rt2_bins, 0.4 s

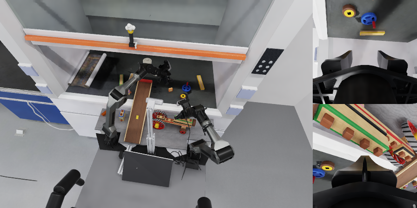R 172 -171 124, 37 30 -88, -59 81 3, 0. L 408 -54 220, 38 -67 -64, 90 42 10, 52. Camera -461 -101 1108, 57 10 -82, 17 -98 1

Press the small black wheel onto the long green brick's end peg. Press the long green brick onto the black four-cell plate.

0 128 127 122 130 129 128 255 128 128 128 128 128 128 97
